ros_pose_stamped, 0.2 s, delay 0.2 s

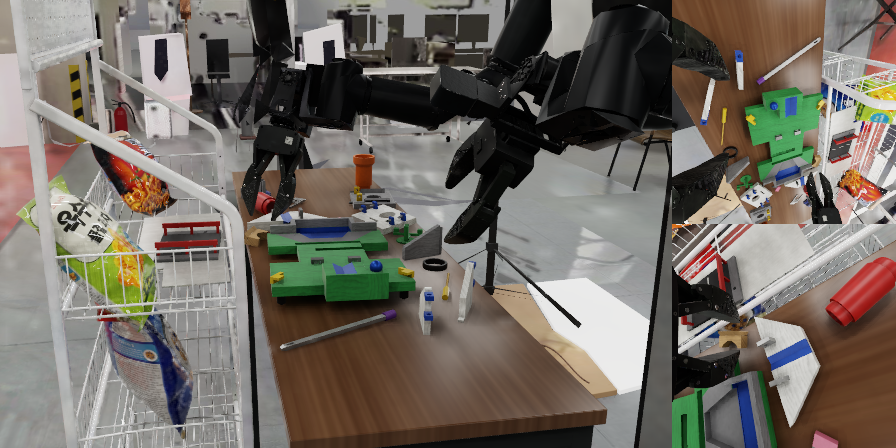R 556 -279 63, 29 23 -93, -88 44 -17, 39. L 357 153 162, 31 -56 -77, -28 -82 49, 92. Camera 698 1046 438, -20 -94 -29, -98 21 0
right_pose: {position: {x: 0.5561, y: -0.2788, z: 0.0630}, orientation: {x: -0.530, y: 0.827, z: 0.018, w: 0.185}}
right_gripper: {position: 0.0394}
left_pose: {position: {x: 0.3567, y: 0.1526, z: 0.1623}, orientation: {x: 0.935, y: -0.093, z: 0.192, w: 0.282}}
left_gripper: {position: 0.0918}

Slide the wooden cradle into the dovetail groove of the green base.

right_pose: {position: {x: 0.5583, y: -0.2763, z: 0.0571}, orientation: {x: -0.530, y: 0.827, z: 0.017, w: 0.186}}
right_gripper: {position: 0.0428}
left_pose: {position: {x: 0.3568, y: 0.1525, z: 0.1624}, orientation: {x: 0.935, y: -0.093, z: 0.192, w: 0.282}}
